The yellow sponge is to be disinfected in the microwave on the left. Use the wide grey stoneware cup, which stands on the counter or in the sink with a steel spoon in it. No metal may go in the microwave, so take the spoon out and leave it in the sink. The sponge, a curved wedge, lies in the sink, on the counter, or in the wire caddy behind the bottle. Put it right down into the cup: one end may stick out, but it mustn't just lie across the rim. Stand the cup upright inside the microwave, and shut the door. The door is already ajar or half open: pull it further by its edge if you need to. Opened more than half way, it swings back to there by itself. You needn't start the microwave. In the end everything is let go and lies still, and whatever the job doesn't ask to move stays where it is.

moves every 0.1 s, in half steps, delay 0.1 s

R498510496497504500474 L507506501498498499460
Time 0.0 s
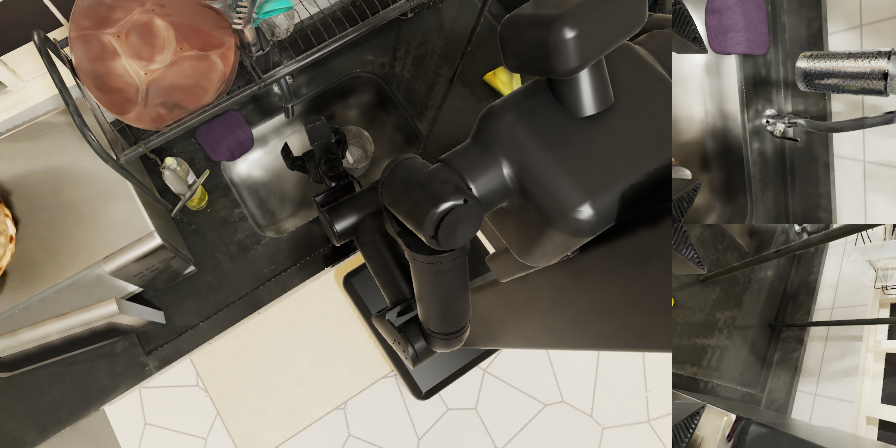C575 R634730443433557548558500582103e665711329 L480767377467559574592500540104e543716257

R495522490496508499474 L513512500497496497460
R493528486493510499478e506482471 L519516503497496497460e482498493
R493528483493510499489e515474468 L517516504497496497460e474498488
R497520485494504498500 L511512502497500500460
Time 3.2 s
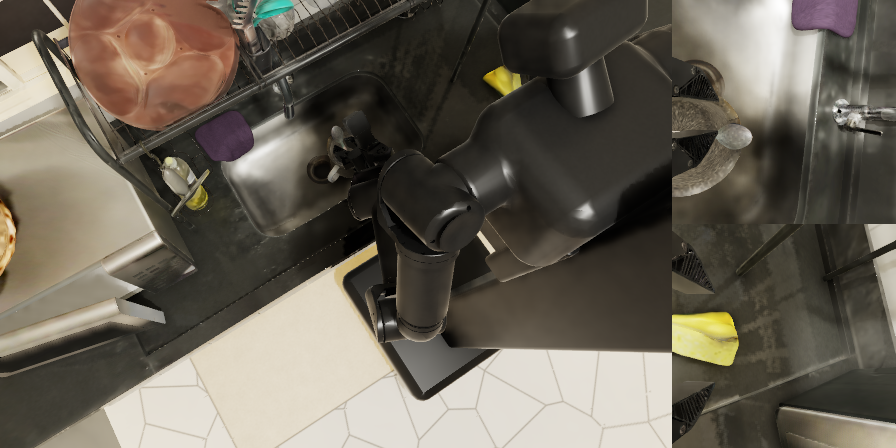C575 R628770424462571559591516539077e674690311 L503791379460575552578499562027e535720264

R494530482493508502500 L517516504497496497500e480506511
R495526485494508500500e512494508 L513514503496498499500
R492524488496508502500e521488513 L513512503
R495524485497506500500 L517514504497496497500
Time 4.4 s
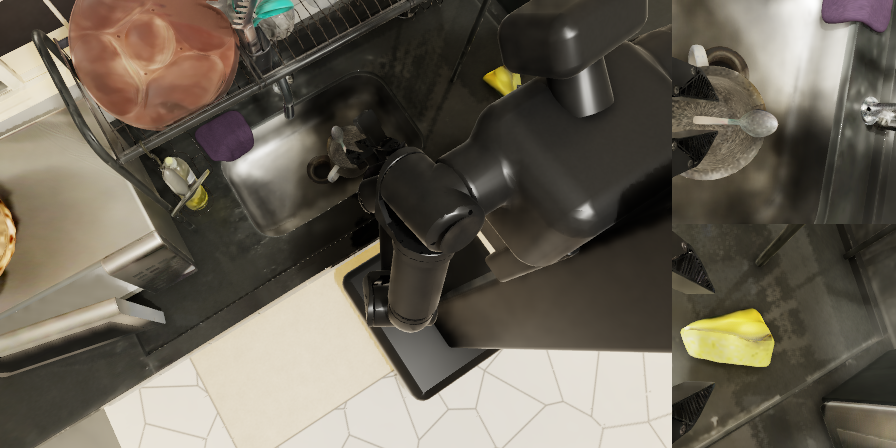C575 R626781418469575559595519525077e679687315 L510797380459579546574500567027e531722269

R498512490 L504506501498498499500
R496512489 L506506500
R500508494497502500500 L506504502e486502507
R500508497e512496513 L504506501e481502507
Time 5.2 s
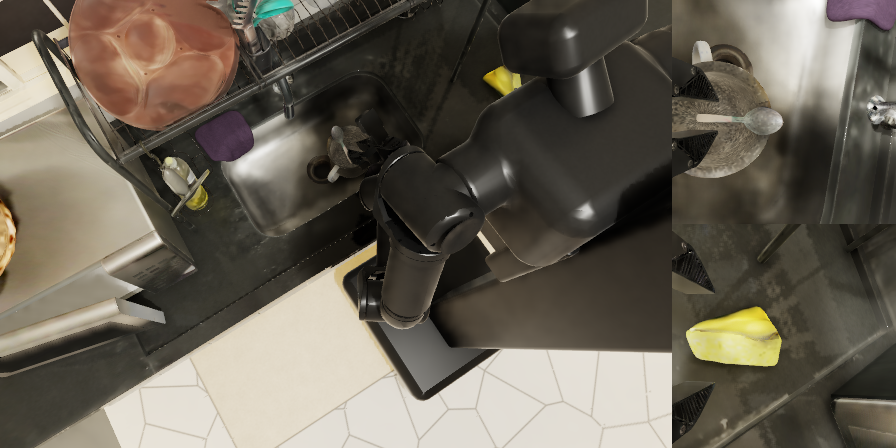C575 R626784416471576559596520522077e684686320 L512799380459580544573500568027e528723270

R498508496497502500500 L506506500e485502505
R498510496e505500510 L506506500e481502507
R498508496499504502500e506500511 L503506500497500500500
R497506495 L502504501
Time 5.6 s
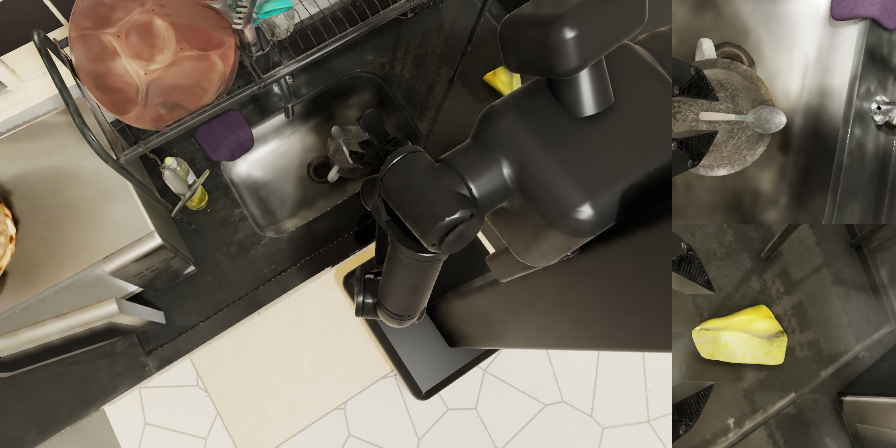C575 R626785416472576558596520520077e684686320 L513800380459581543573500569027e527723271

R498504496
hold
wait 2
R498508506 L498510506
R495512512 L494520510
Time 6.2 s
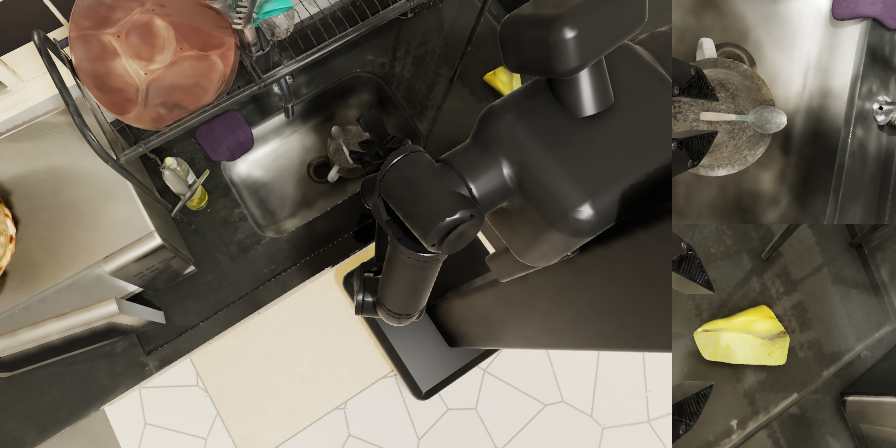C575 R626787415472576558596520519077e684687321 L513801380459581542572501569027e527724272

R491514516 L490522515
R492512512502502501500 L490516512
R492514512 L488516514
R492516512e498516514 L490520515e481504518
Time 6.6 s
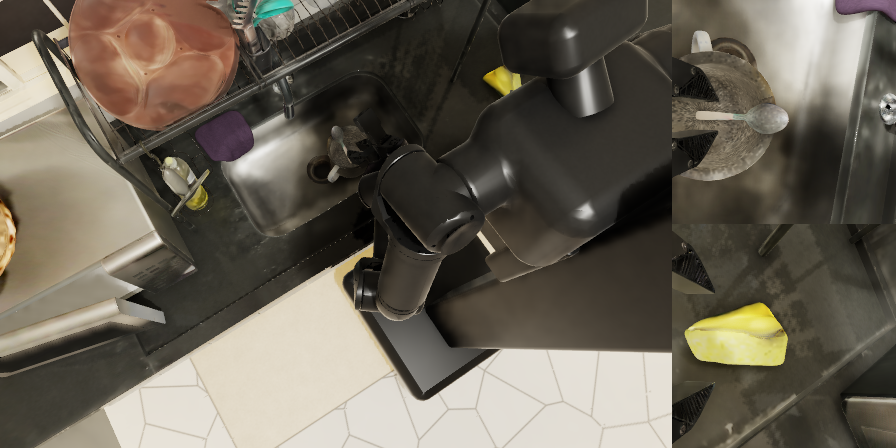C575 R625789418472576559596521519077e683690323 L511806383460581542573500569027e526724275

R493514515e500516518 L487522515e479504521
R492510512 L487518512
R492512512 L488518511
R492514512 L491518511
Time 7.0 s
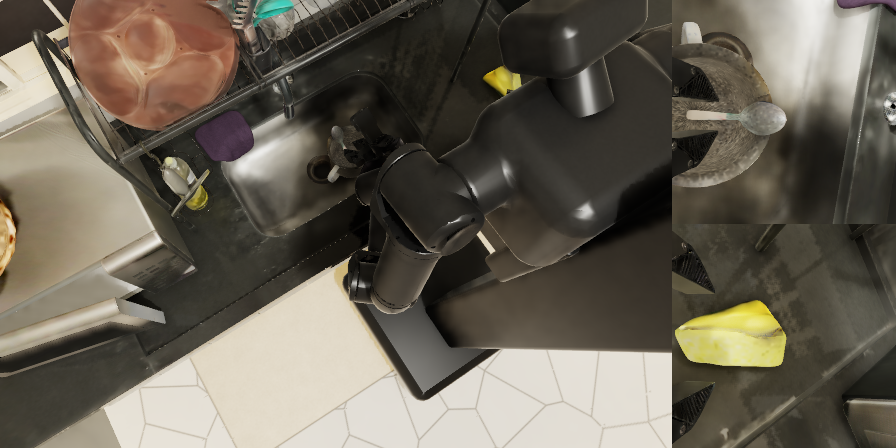C575 R624792420472576559596521518077e683692325 L509810385459581542572500569027e524725279

R494514510 L491516513
R494512510 L491514513
R495508506 L495510509e484500513
R495506506 L493508508e480500511
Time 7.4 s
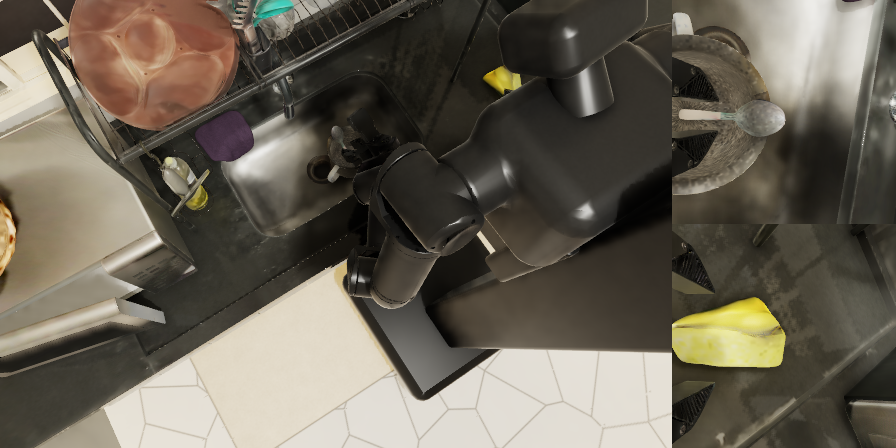C575 R623794422473576559596521518077e682695327 L508813387460581542572500569027e523726282

R495508506503500500500 L489510506
R493508508 L489510506
R492508506 L495510506
R495506506e502506513 L496510507
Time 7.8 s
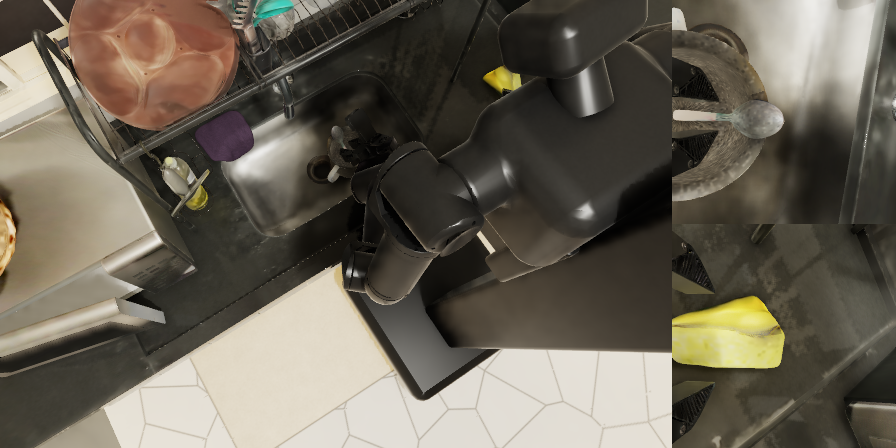C575 R623796424473575560596520518077e681696327 L506815388459581542572500569027e521726284

R493506505e504504511 L496508507
R496506505 L495506506e487500509
R496502505 L496502505e483498507
R497502503 L492504503
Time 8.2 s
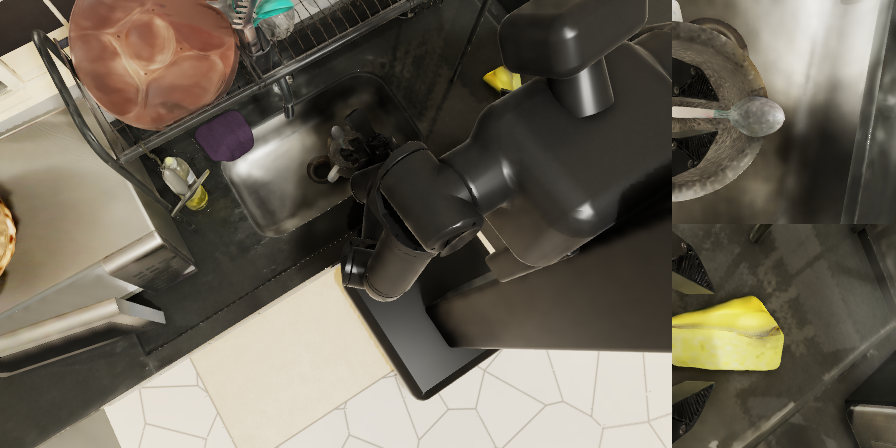C575 R622797424473575560596520518077e681697329 L506816389460581542572500569027e521726285

R497504503 L495506503
R496504505 L496506505
R495504506 L498506506
R495504503 L496506505
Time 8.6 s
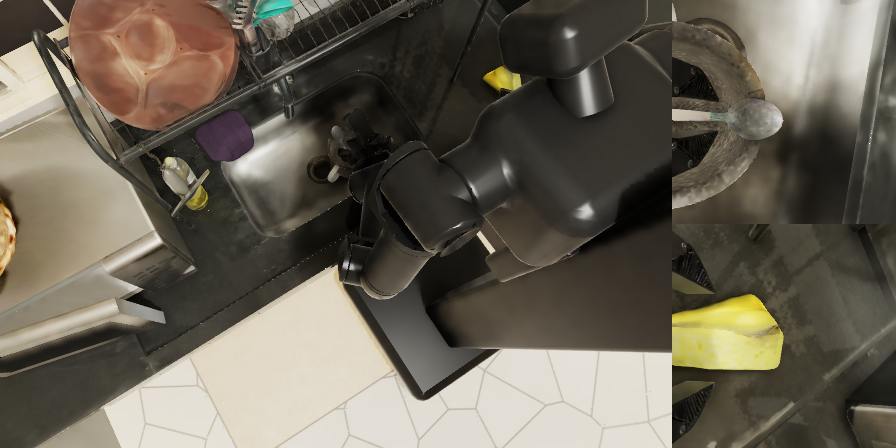C575 R622797425473575560596520518077e681698329 L505818389459581542572500569027e519726286

R495504503 L496506505
R495504503 L496504505e487498509
R496504505 L496504507e484498510
R496506505 L493506505
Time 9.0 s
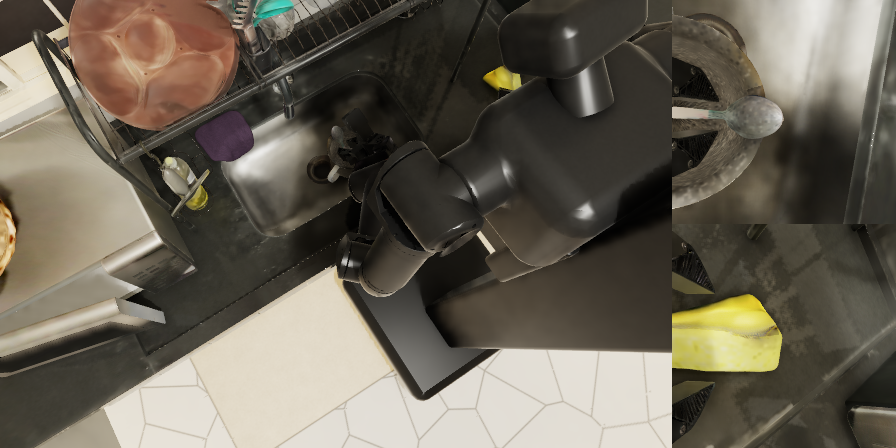C575 R622798426473575560596520518077e680699330 L505819390460581542572500569027e519726288

R496504505 L492504503
R496502502 L496502502
hold
hold
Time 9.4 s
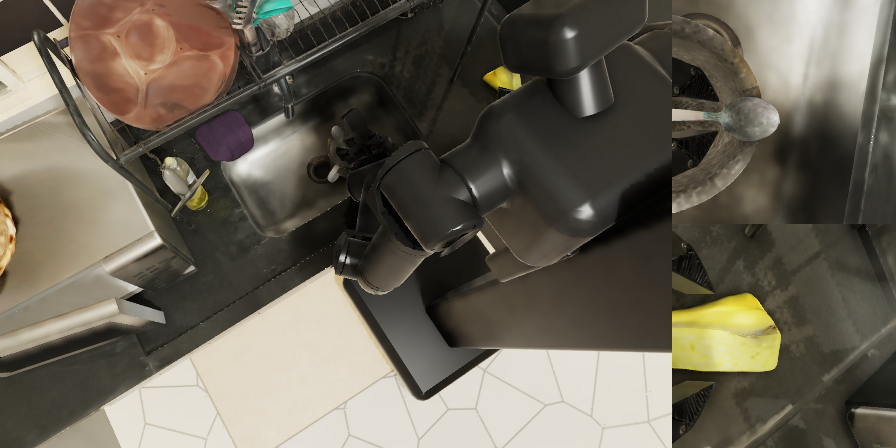C575 R621799426473575560596520518077e680699331 L504820391459581542572500569027e518726289

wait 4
R500500500500500500460 L500500500500498500473
R500500500500500500460 L500500500500498500473
R500500500500500500460 L503500500500500500482
R500500500500500500460 L500500500500500500491
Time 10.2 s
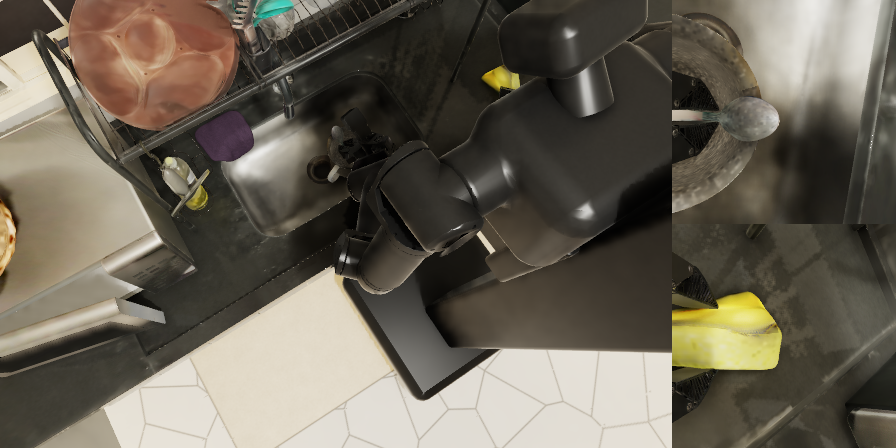C575 R621799426473575560596520518049e680699331 L504820391459581542572500569010e518726289

R501500498498500499460 L500500500500500500491
R501500498498500499460 L500500500500500500491
R500500500500500500460
hold
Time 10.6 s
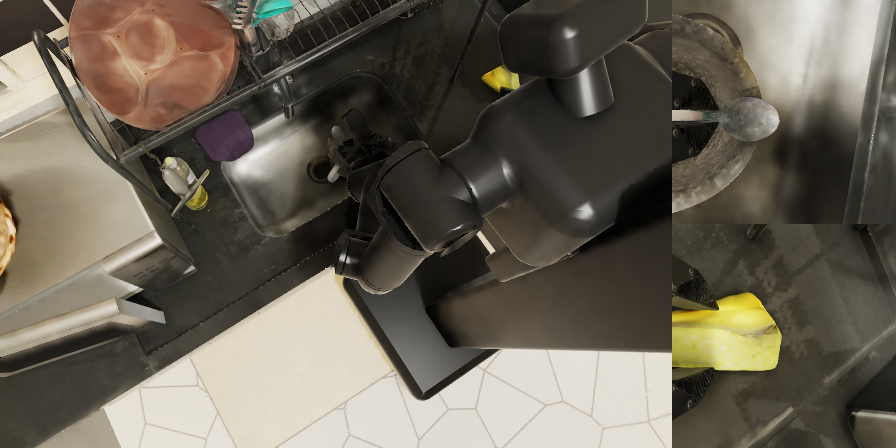C575 R621799426473575560596520518049e680699331 L504820391459581542572500569010e518726289

hold
R501496498 L500488500
R501490498 L500476500
R500484497 L497470500
R501484498 L497474497
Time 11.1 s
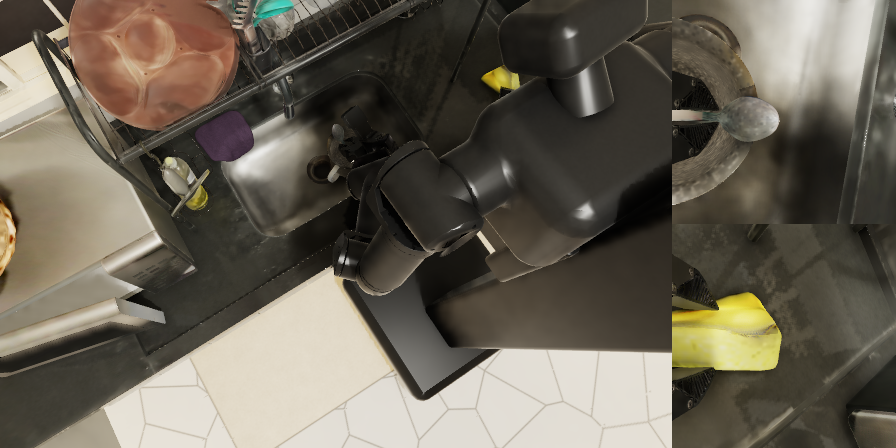C575 R621798426473575560596520518049e680699330 L504816391459581542572500569010e517726287

R501486498 L497474497
R501486498 L498472499
R498484499 L497470500
R500484497 L498470499
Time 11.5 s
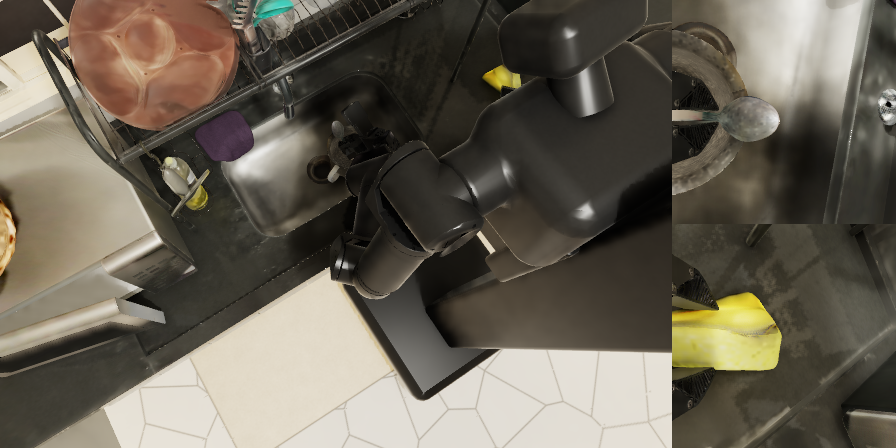C575 R621795425473575560596520518049e681697329 L504811391459581542572500569010e515725285

R500488497 L497476497
R500488497 L497476497
R497486497 L497472497
R495484496 L497468500
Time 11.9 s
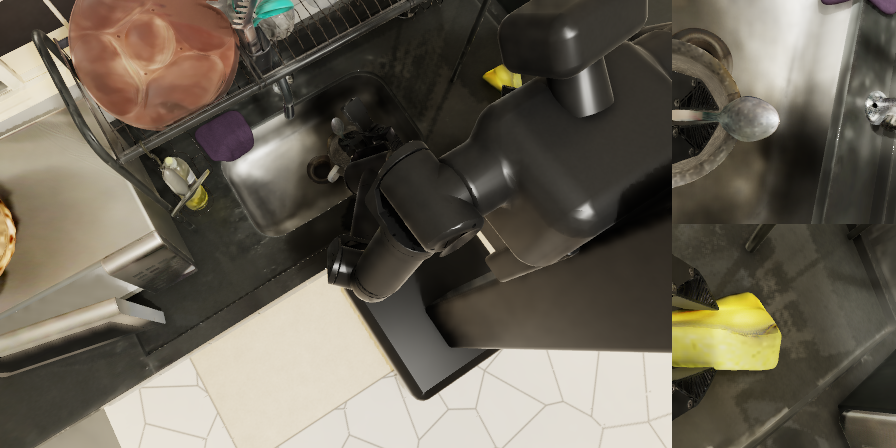C575 R620793424473575560596520518049e682696329 L504805390459581542572500569010e514725284

R497484495 L497470500
R498488496 L497476500
R500490497 L498478499
R500490497 L498478499
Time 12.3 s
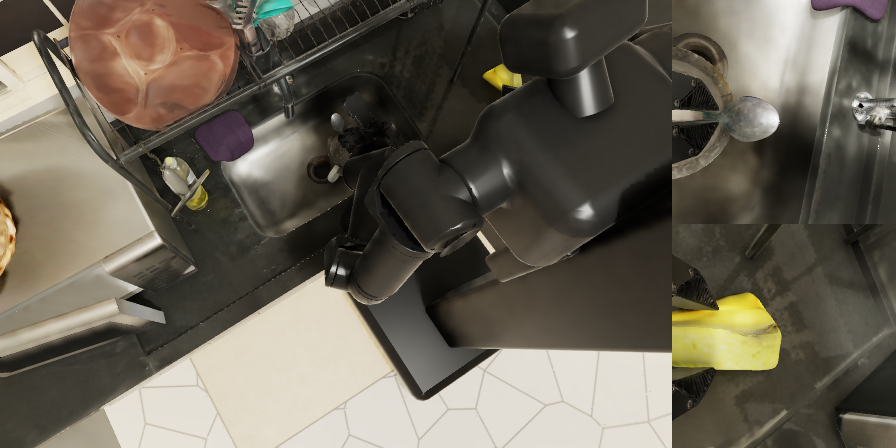C575 R619791423473575560596520518049e682695328 L504800390459581542572500569010e513724283

R497490497 L498480499
R497492497 L498482499
R498492499 L498484499
R500494497 L498484499
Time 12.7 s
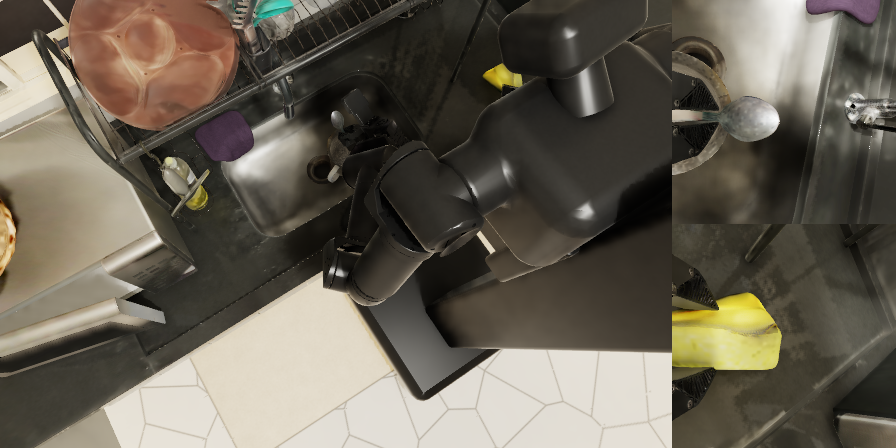C575 R619789422473575560596520519049e683694327 L504797390459581542572500569010e512724282

R500494497 L497486497
R498494499 L498486499
R500496500 L498490499
R498496499 L497492500
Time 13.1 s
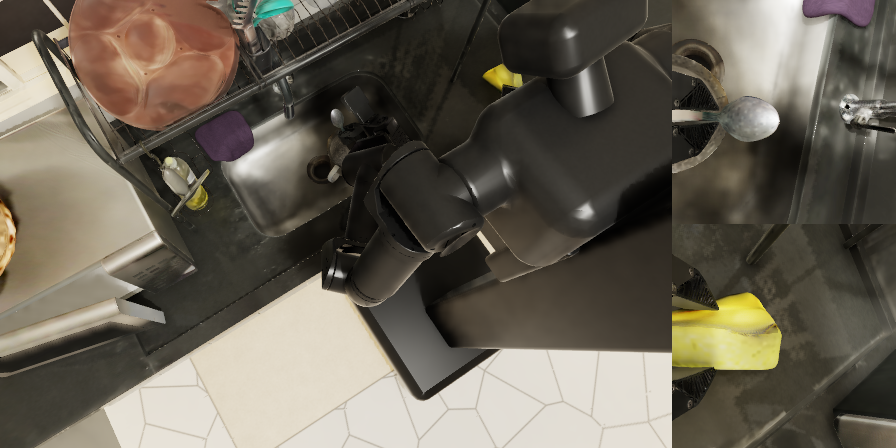C575 R619789422473575560596520519049e683694327 L504794390459581542572500569010e511724282

R498494499 L498492499
R498494499 L498490499
R498496499 L498490499
R500496497 L498492499
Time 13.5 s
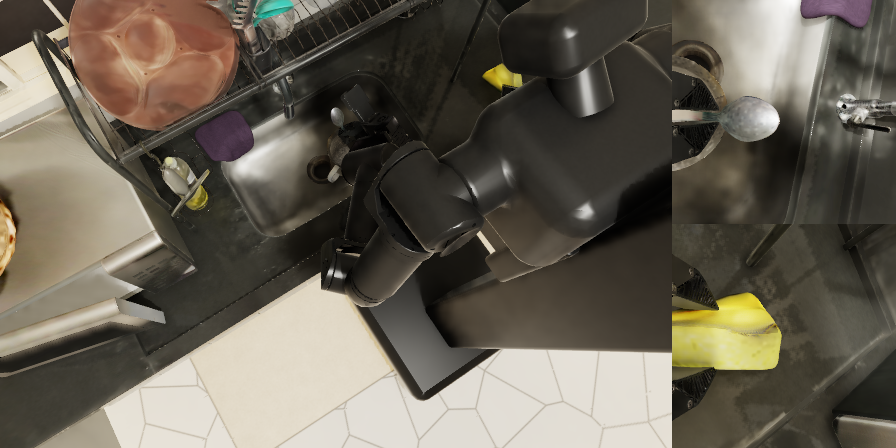C575 R618788422473575560596520519049e683693327 L504792390459581542572500569010e511723281

R497494497 L498492499
R497494497 L498492499
R497496497 L497490500
R498496496 L498490499
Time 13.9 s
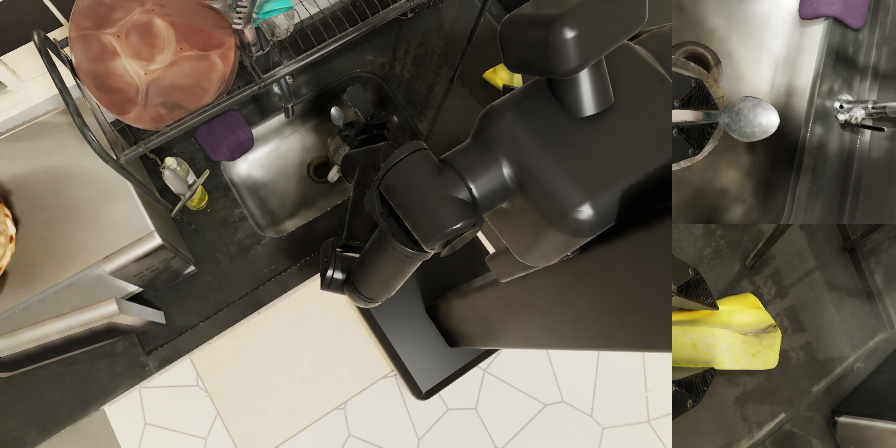C575 R618788421473575560596520519049e683693326 L504791390459581542572500569010e511723281

R498496496 L498490499
R497496497 L497490500
R498496499 L498494499
L498496499
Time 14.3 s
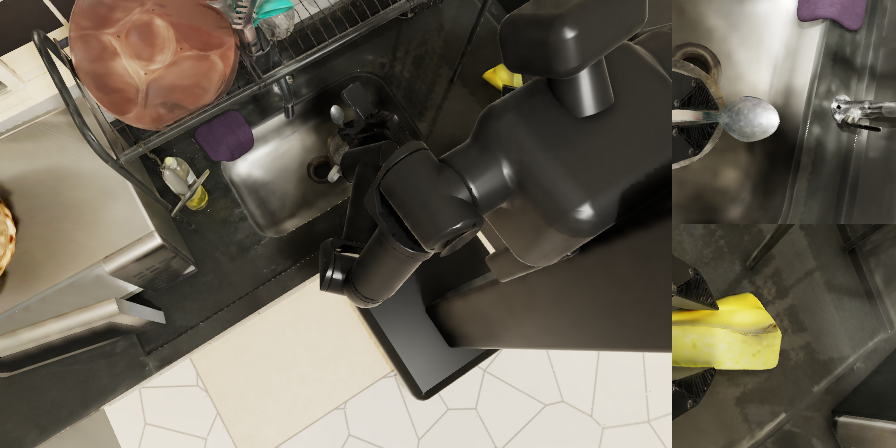C575 R618787421473575560596520518049e683693326 L504789390459581542572500569010e511723281

hold
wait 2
R490498494497502503490 L495500490500496497491
R481496486495506506490 L494500482500492494491
R473494482493506508490 L494500476500490494491
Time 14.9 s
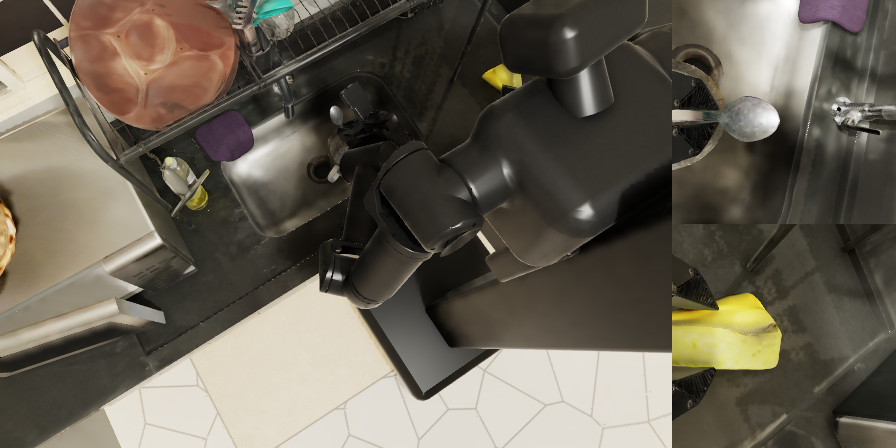C575 R617787419473576559596522516049e682693325 L503789389459582541570499571010e511723280

R473494485493504508490 L497500479500490494491
R474494488493504508490 L497500482500492494491
R474494488495506509490 L496500486498492496491
R471494485495506509490 L495500485498494496491
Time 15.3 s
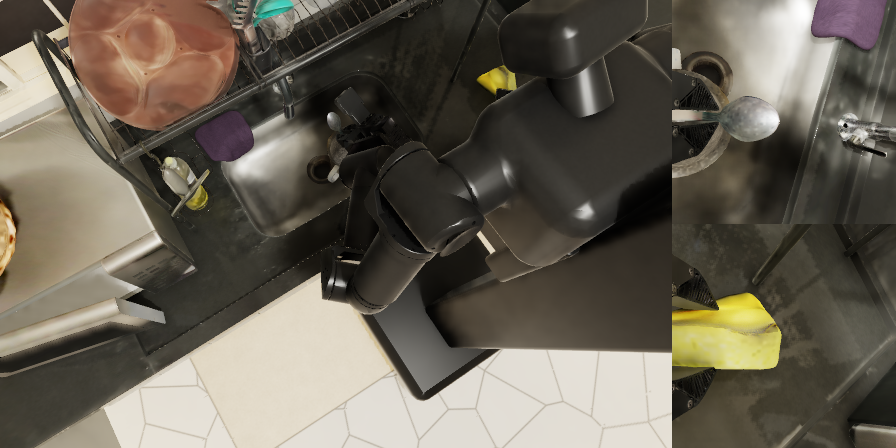C575 R612786416471577557596527512049e681694324 L502789385460583538566497575010e512723277

R471494485493506508490 L498500487501494496491
R469492487493506508490e500504506 L496500486500492497491e516500487
R471492488495506509490e502502507 L497500485498494496491e518502489
R475494489496504507490 L499498489500494497490
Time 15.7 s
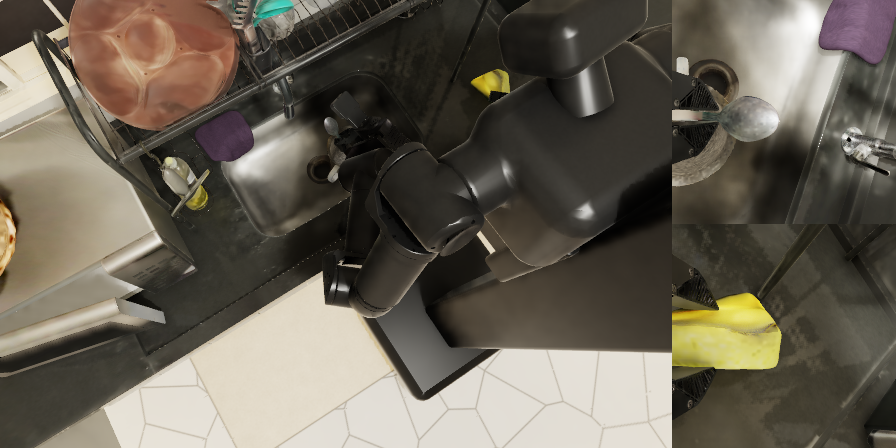C575 R607785413470578554594532506049e679695322 L501789382460585536562496578010e513722275

R475494489495504506490 L498500487500494497491
R472492489495506506490 L499500486500494494491
R469492487495506509490 L496500486500492494491
R468494485495506509490e502504507 L493500486500492497490
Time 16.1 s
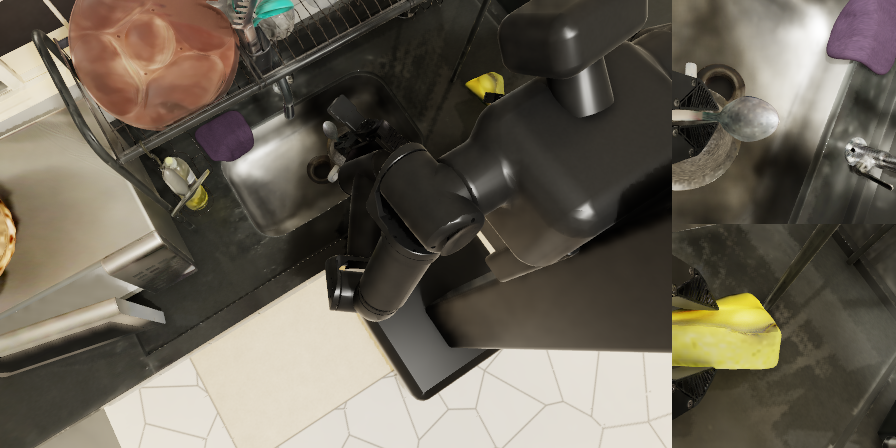C575 R602784410469579553593536501049e678695322 L500789379461586534559495581010e515722274

R469494487493506508490e505504512 L496500486500492497491
R469494487493504508490 L499500486500492494491
R472492489495504509490 L499500486500494494491
R472492489495506509490 L496500486498494496490e522502493
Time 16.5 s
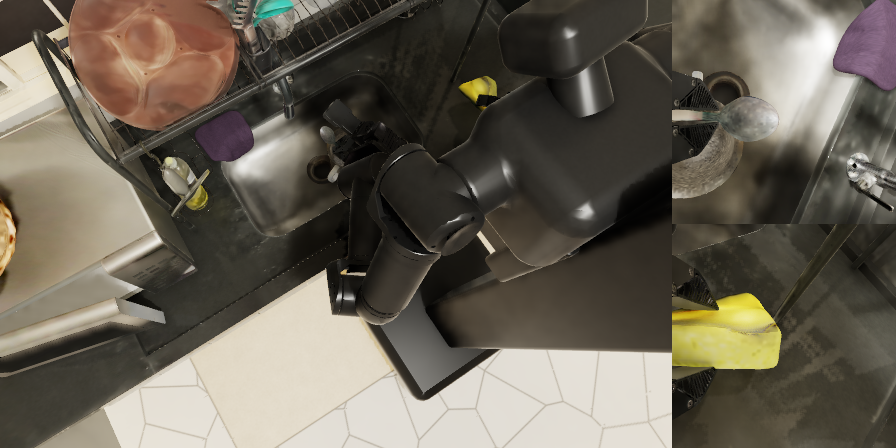C575 R597783407467580550591541496049e678696322 L500789376462587531554493584010e516722272

R471494488493506508490 L496502486498492496491e526502494
R468494488493506508490e499508510 L496502486500490494490
R468494488493506508490e503508515 L496502486498492496490
R469494487495506509490 L496502486500492497491
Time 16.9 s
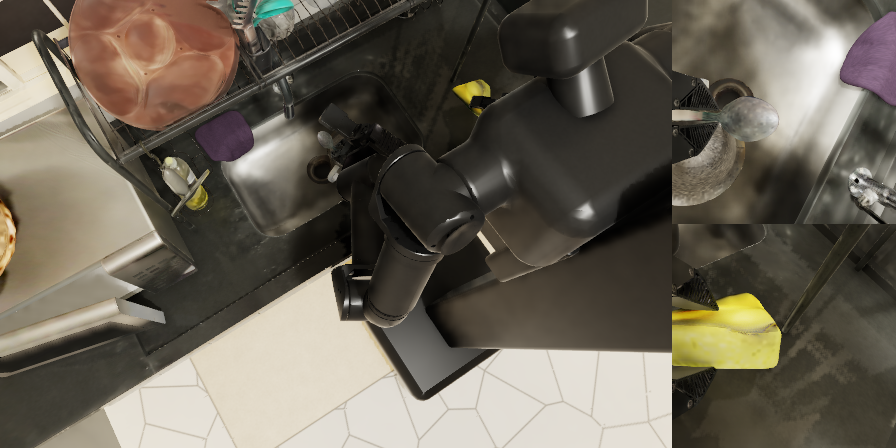C575 R592782404465581548589545489049e676698322 L499790373463589528550493586010e519722271

R469494487495506509490 L498502487501492496491
R475496489493506508490 L498502487500494494491
R474494491493506508490e501510514 L496502489498494496491
R471494491493506508490e503510518 L495504488498492496490e518502497
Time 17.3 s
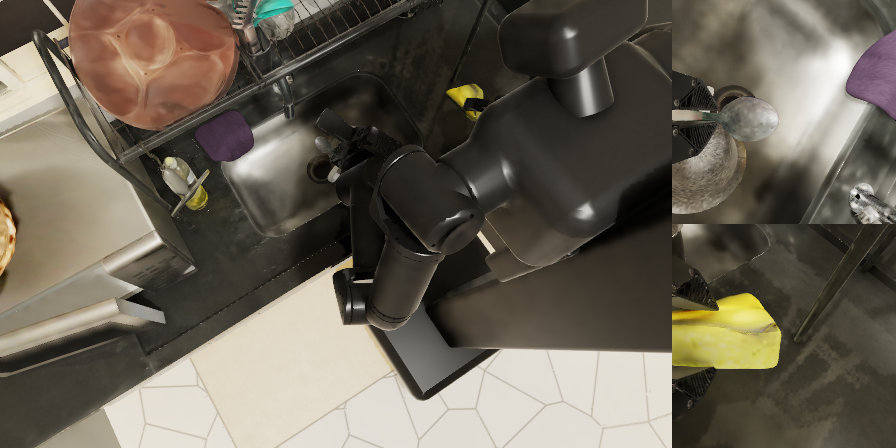C575 R587782402464581546586548483049e674699322 L498790371464590526546493589010e520722269

R468496488493504508490 L496506486498492496490e521502497
R471496488493504508490 L496506486498492496491
R471496488492506509490 L496504486498492496490
R469496489492506509490e494512510 L495504488500490494491
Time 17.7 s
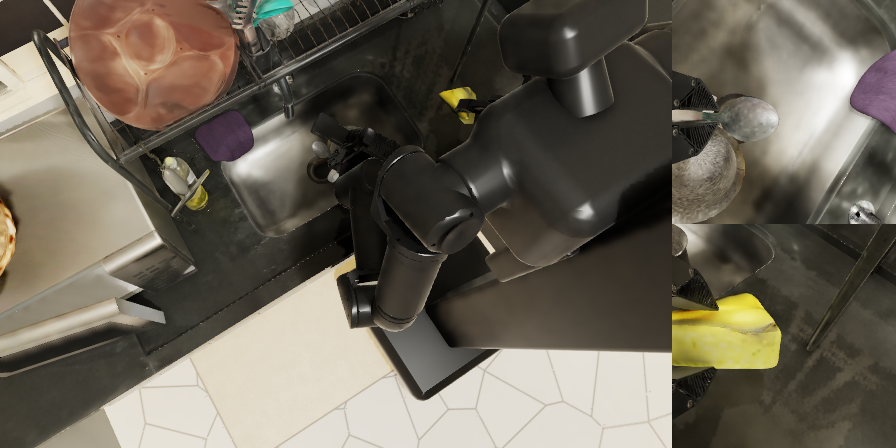C575 R582781399461581543583552478049e673701323 L497791368465591523541493591010e523722269

R477496493495506506490e501510520 L497504492498492496490
R475498492493504505490 L495506490498494496490
R472498489492504506490 L495508490500494494490
R471496491493506508490 L492510488498492496490
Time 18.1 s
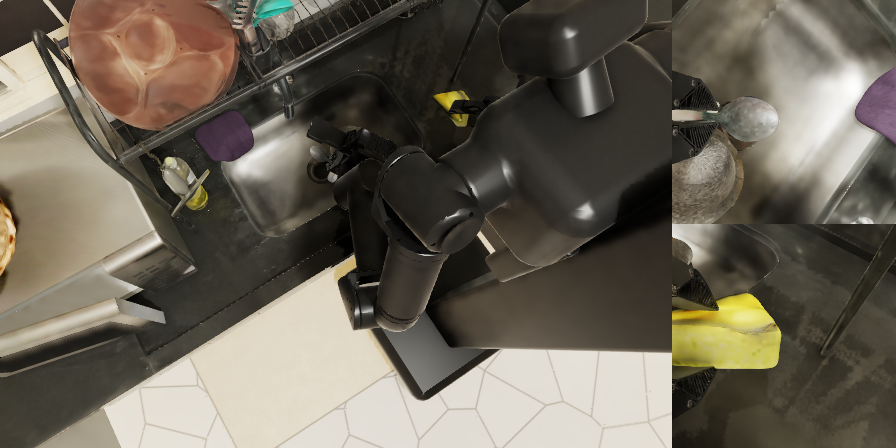C575 R577780397459582541579554472049e672703324 L496792366467592521536492593010e524722269

R471498488493506508490 L493510486498490496490
R469498489491506508490e496514517 L495510488498490496490
R469496489491506508490e498516524 L493510486497492495490
R478496494496502505490 L498506490498496496490
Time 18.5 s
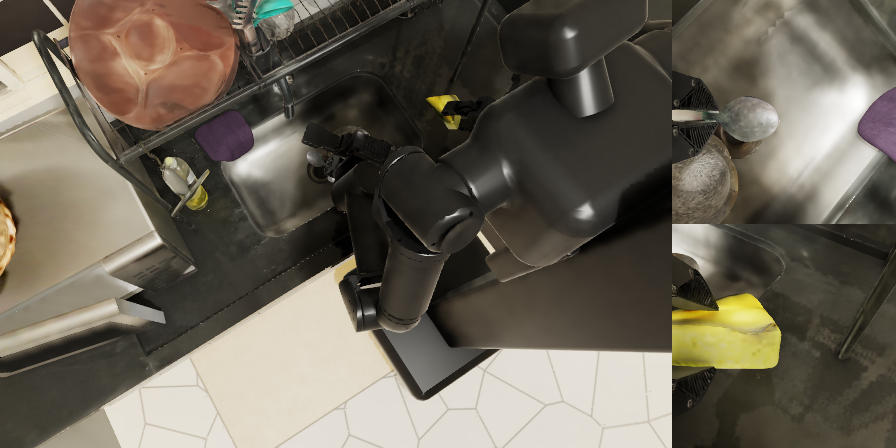C575 R571780395457582538575556465048e669705324 L494794364469594517530492595010e524722268

R478500492495504506490 L494506492500494497490
R475500492492506506490 L494510489498492496491
R469498489491506508490e491516519 L492512488497492495491
R470496492491506508490e495518524 L492512488497492495490e490498499
